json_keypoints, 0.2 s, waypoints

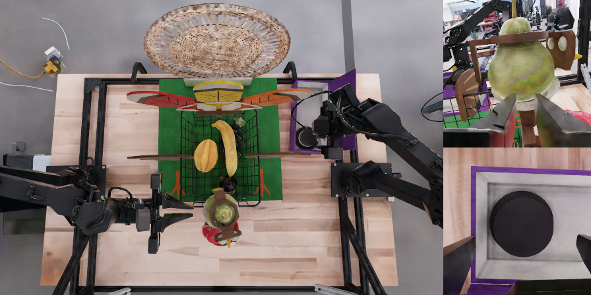R 153 -330 95, 1 24 -97, 100 -3 0, 79. L -71 72 310, -3 -99 -10, -98 5 -17, 13. Camera -2 -3 920, 13 -1 -99, 0 -100 1
{"right": {"points": [151.9, -358.1, 211.6, 103.6, -328.6, 94.7, 202.7, -331.2, 95.2]}, "left": {"points": [-67.0, 191.3, 322.4, -86.9, 72.8, 307.2, -54.8, 71.2, 312.7]}}

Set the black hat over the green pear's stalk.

{"right": {"points": [152.0, -358.2, 211.4, 103.4, -328.7, 94.6, 203.1, -331.4, 95.0]}, "left": {"points": [-98.5, 198.6, 325.6, -118.7, 82.7, 297.0, -87.7, 80.3, 302.5]}}
